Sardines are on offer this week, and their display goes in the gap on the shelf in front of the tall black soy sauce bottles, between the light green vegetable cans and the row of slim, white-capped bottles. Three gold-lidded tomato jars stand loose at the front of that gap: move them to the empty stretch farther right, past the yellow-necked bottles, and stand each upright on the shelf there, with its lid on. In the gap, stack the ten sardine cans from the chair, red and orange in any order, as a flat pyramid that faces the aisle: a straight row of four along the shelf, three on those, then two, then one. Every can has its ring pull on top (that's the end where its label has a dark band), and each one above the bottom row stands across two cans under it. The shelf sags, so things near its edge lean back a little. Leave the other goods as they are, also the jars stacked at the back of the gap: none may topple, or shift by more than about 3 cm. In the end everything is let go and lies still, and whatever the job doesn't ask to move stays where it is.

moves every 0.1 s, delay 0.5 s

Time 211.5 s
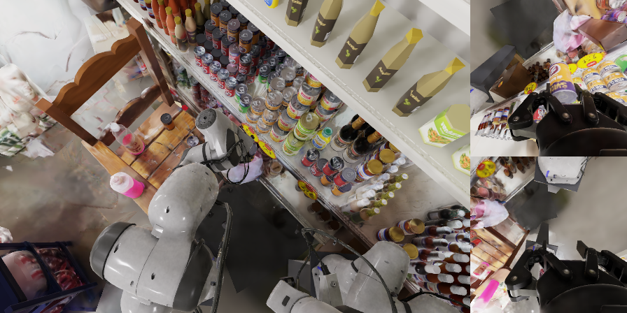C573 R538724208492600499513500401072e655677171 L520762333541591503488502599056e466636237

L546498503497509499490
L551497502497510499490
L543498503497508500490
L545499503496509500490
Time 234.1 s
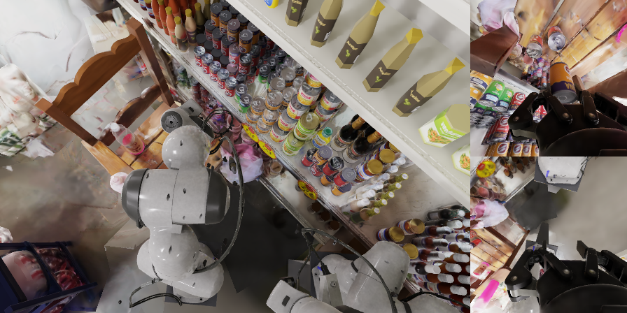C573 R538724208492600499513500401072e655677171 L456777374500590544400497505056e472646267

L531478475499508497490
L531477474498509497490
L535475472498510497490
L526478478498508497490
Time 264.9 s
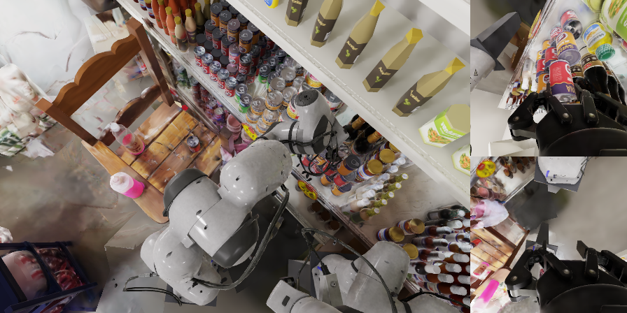C573 R538724208492600499513500401072e655677171 L599747327554582481523507597056e490646260

L498502498
L498502498
L498502498
L498502498
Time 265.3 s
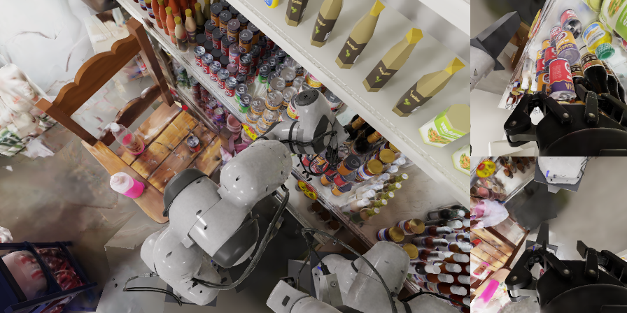C573 R538724208492600499513500401072e655677171 L600746327554582482523506597073e490646260

L498501498
L498501499
L492496501
L486491503
L474481506
L465472507
L455471508501498500500
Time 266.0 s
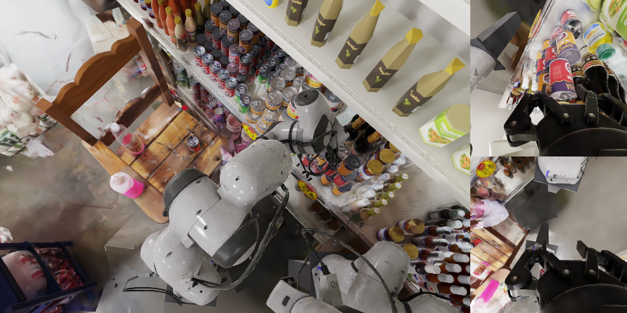C573 R538724208492600499513500401072e655677171 L599747327554582481524507597072e490646260

L450475507501496500500
L455482504501495501500
L456496501501492500500
L457506501501489500500
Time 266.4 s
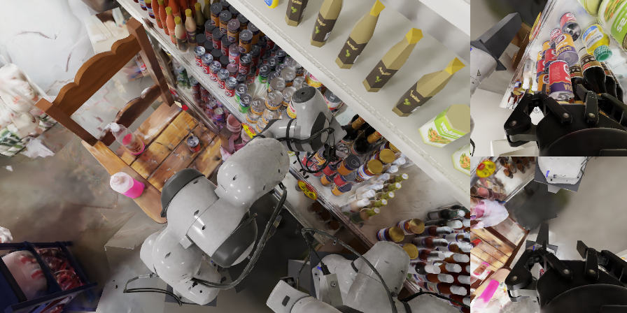C573 R538724208492600499513500401072e655677171 L596745328554582480524507597072e488645259

L454514502502487500500
L463513503503489500500
L462513503503488500500
L461512505503487499500
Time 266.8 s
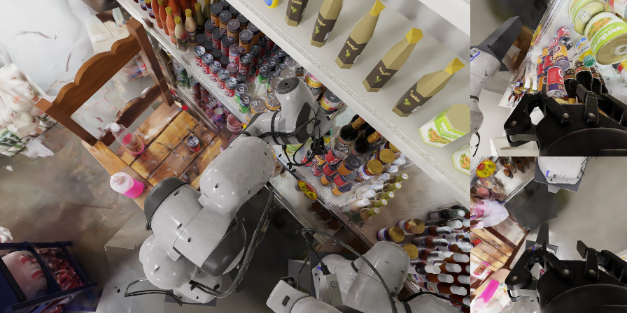C573 R538724208492600499513500401072e655677171 L584738332555582482521507598072e482642254

L456514506503485499500
L463510505503488500500
L462511505503488500500
L461511506504487500500
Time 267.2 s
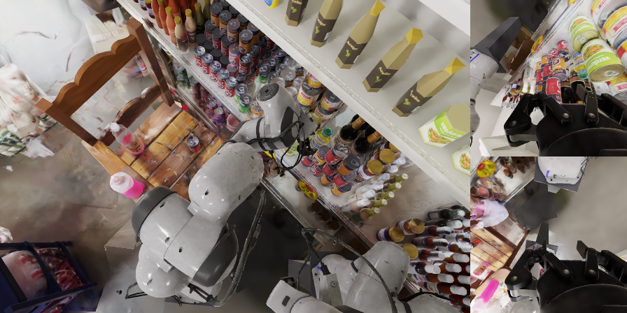C573 R538724208492600499513500401072e655677171 L573742333556582488511508599072e478640250

L457513507504485499500
L464510505503488500500
L462511505503488500500
L461511506503487500500
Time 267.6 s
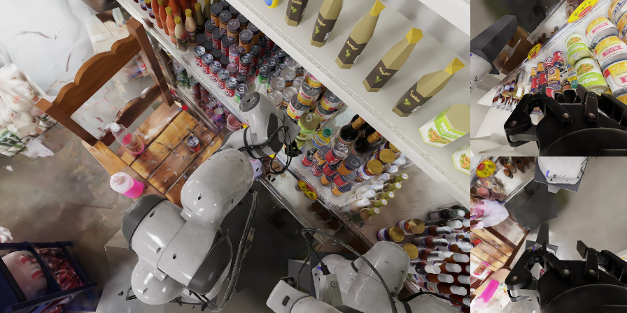C573 R538724208492600499513500401072e655677171 L561748335557582496497507600072e475638246

L456513508504485500500
L464510506503488500500
L463510505503488500500
L462510507503487500500
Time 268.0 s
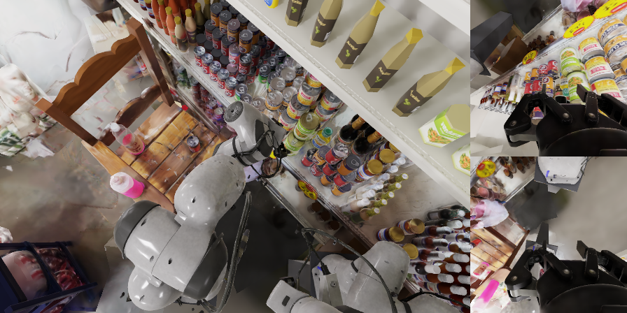C573 R538724208492600499513500401072e655677171 L550752337558582504485506599072e473638244

L457513508504485500500
L464510506503488500500
L463511506503488500500
L462511507503487500500
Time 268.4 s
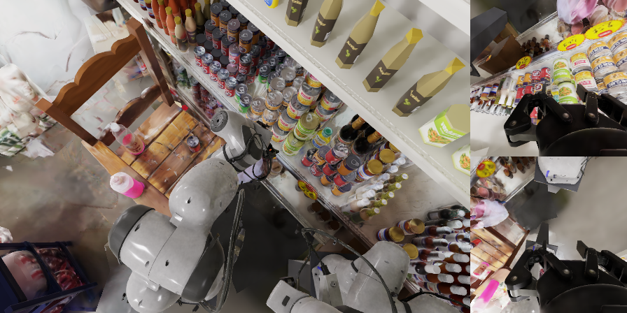C573 R538724208492600499513500401072e655677171 L539757339557581512473505596072e471637243

L457514509503485501500
L465511507503488501500
L464513507502488501500
L462515509502487501500
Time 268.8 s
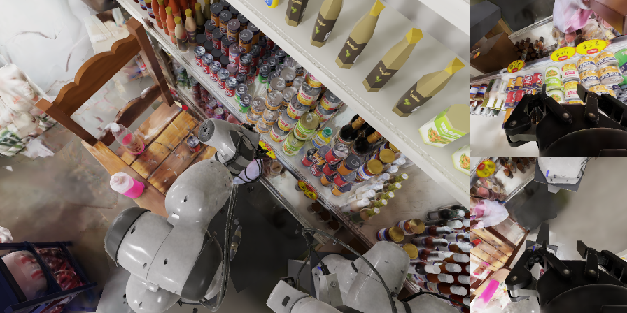C573 R538724208492600499513500401072e655677171 L529762341555581520460504592072e470637243

L456519511502485501500
L464517509502488502500
L463519509502488502500
L461520510502486502500
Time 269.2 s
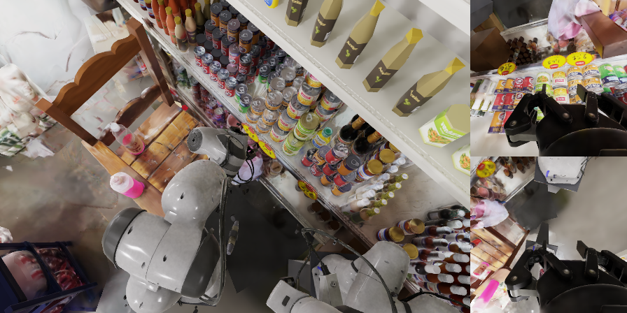C573 R538724208492600499513500401072e655677171 L519766343553580528450503587072e469637243

L456522511501484502500
L464518510501488502500
L463519511501488502500
L461519513501486502500
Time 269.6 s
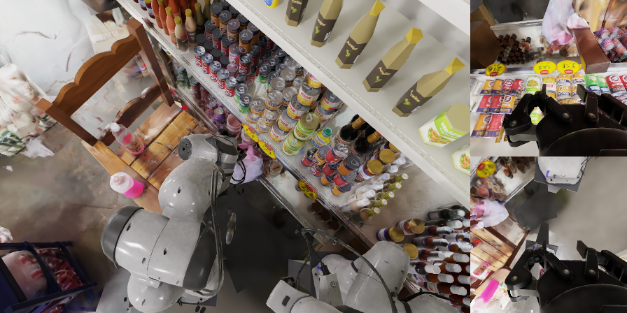C573 R538724208492600499513500401072e655677171 L509770345550579535439503579072e469638245

L456522514501484502500
L464518513501487503500
L462520514501487503500
L461520514501486502500
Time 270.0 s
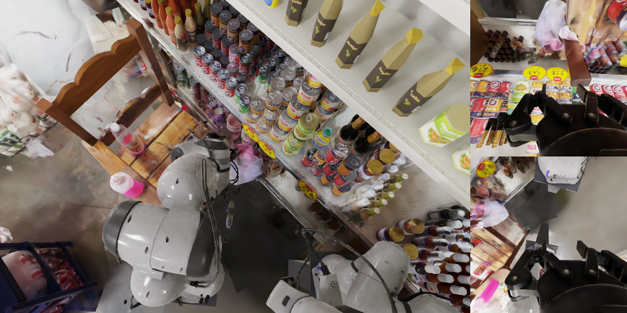C573 R538724208492600499513500401072e655677171 L498776346545578543429503571072e469638249

L455523515501485502500
L463519513500488502500
L463520513500488502500
L462521514501487501500
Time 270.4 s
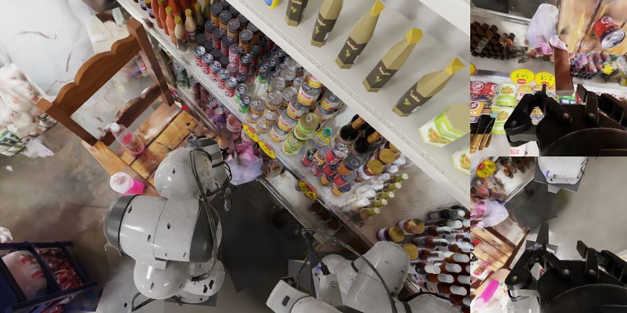C573 R538724208492600499513500401072e655677171 L488781348539578549420502560072e469640254

L457523514501485501500
L464520512501488501500
L463522512501488501500
L462524512501487501500
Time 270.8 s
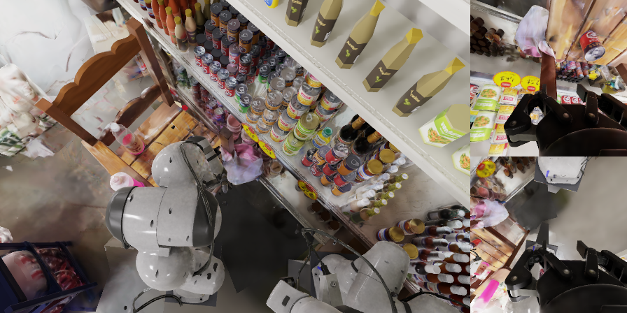C573 R538724208492600499513500401072e655677171 L476787350531578555412501547072e468642260

L460526512500486501500
L466523510500489502500
L475526509500492502500e513518528
L483526507500495502500e518519527
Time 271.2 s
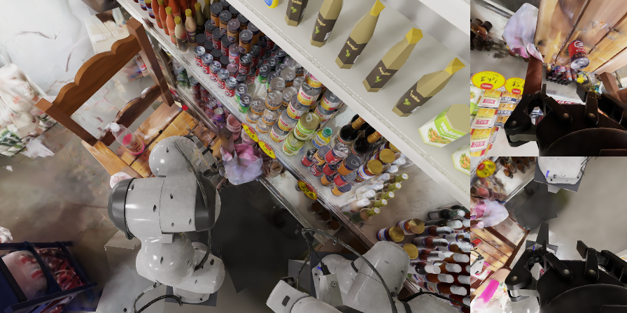C573 R538724208492600499513500401072e655677171 L466792352524577559407502536072e467644266

L489527505499497502500
L494525504498498502500
L495521505
L494517505
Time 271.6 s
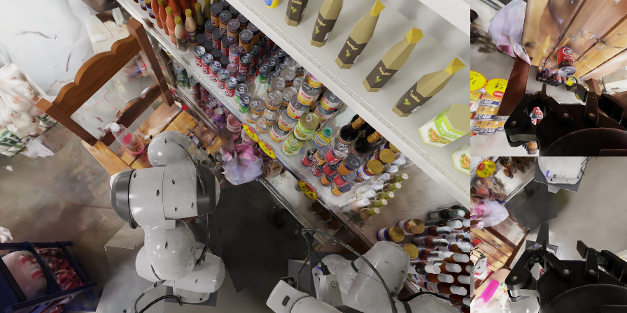C573 R538724208492600499513500401072e655677171 L457798354517576563403502524072e467648272

L494514505e521513513
L494512504e523513512
L496512503499498501500
L498512503
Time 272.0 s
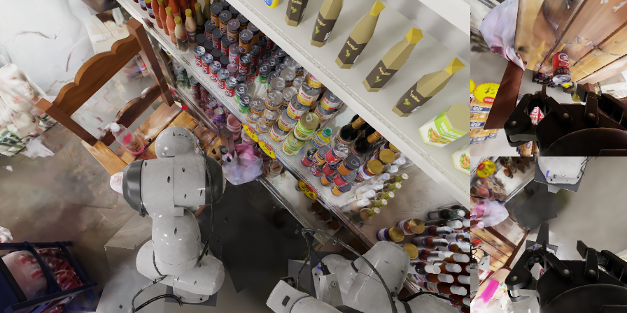C573 R538724208492600499513500401072e655677171 L454805355515576563402502521072e470652279

L498509504
L497506504e517508506
L497503504e515506503
L498502503
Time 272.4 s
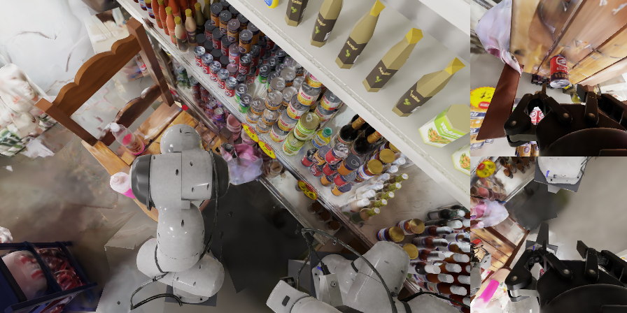C573 R538724208492600499513500401072e655677171 L452808355514576564402501521072e473655282

L500502503
L499501503
L499501502
hold
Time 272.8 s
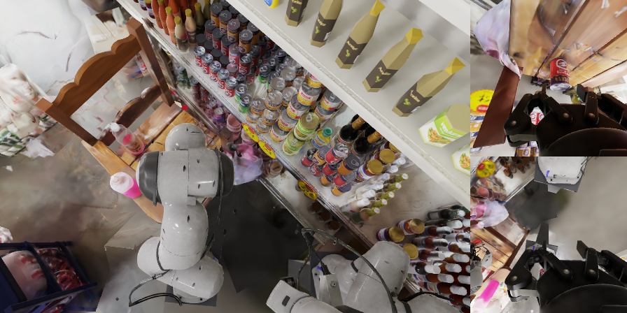C573 R538724208492600499513500401072e655677171 L452810355514576564402500521072e476657284

hold
hold
hold
hold
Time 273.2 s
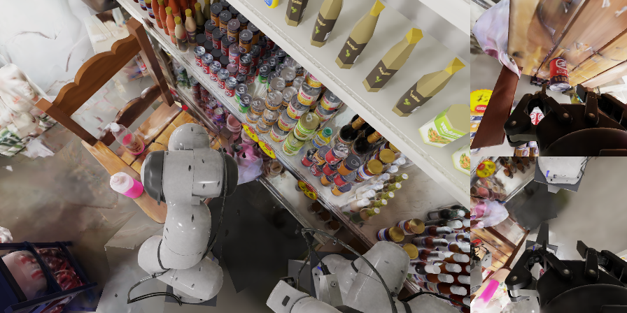C573 R538724208492600499513500401072e655677171 L452811356514576564402501520072e478658284

hold
hold
L501507506
L502514512
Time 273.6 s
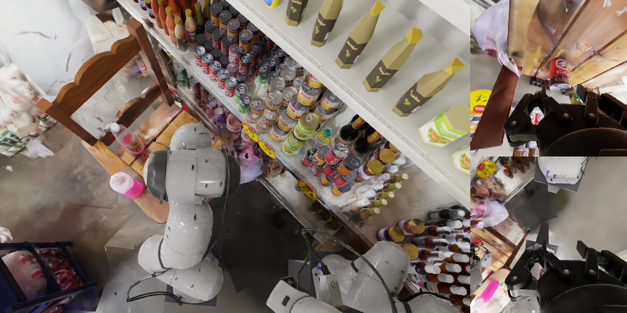C573 R538724208492600499513500401072e655677171 L452811356513576563402501519072e479659285

L504522518
L506528520e520530523
L507530520e522532523
L507529518
L504521513
L501513509
L499506505
L499502504
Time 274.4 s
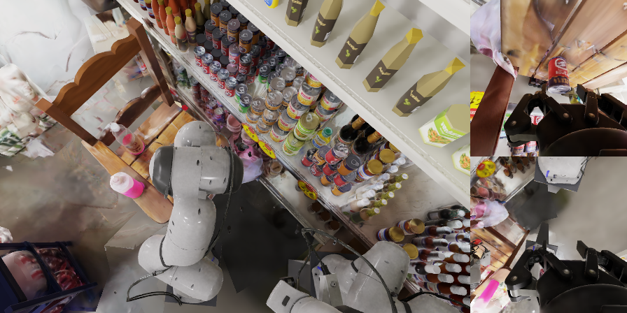C573 R538724208492600499513500401072e655677171 L452815360512577563402500519072e481663288

L500500503
L500500502
hold
hold
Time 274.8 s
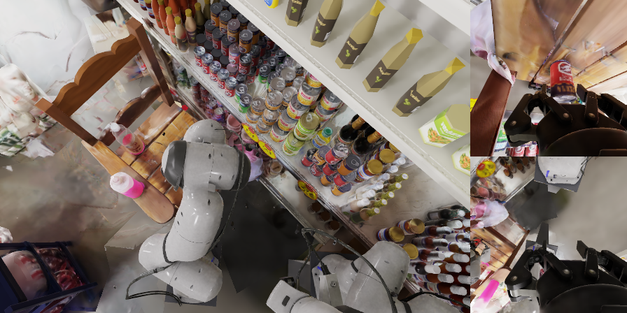C573 R538724208492600499513500401072e655677171 L454821364512578562402500519072e486669292

hold
hold
L500499499500499500460
L500499499500499500460
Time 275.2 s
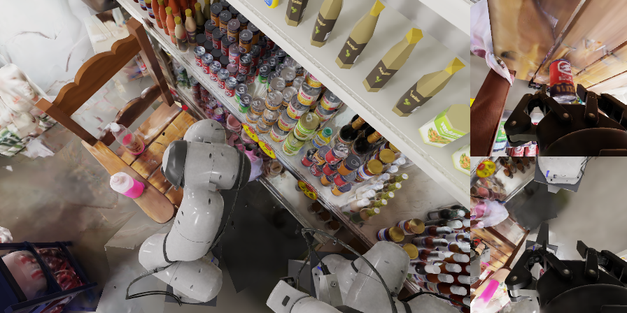C573 R538724208492600499513500401072e655677171 L453821364512577563402500519072e486669293

L500499499500500500460
L500499499500500500460
L501499499500500500460
L501499499500500500460
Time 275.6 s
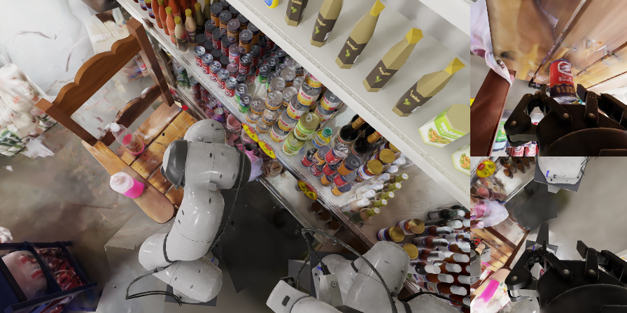C573 R538724208492600499513500401072e655677171 L453821364513577563402500519070e486670293

L501499499500500500460
hold
hold
hold
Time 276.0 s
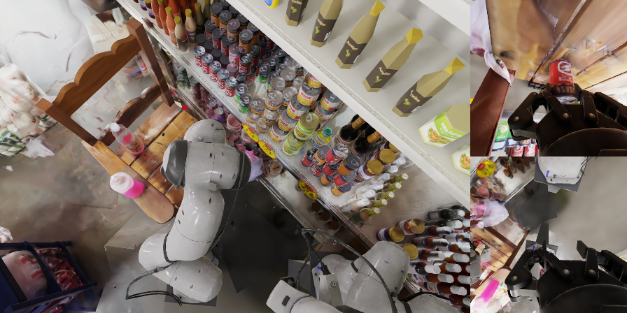C573 R538724208492600499513500401072e655677171 L453821365512576563402501519056e486670293

hold
L501494499
L501488499
L501477499
L501466500
L501457501
L501452500
L502462499
L502473498e498481482
